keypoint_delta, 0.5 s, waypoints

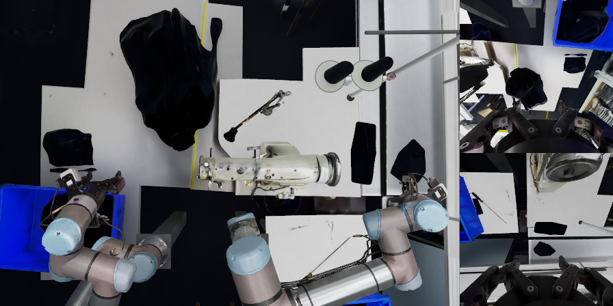R 637 1017 -109, 36 93 7, 0 -8 100, 88. L -385 968 -28, -1 87 49, -100 -1 -1, 87. Camera 1485, 2 100 4, 100 -2 0

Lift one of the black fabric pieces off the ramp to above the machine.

R602706524448510492466517491
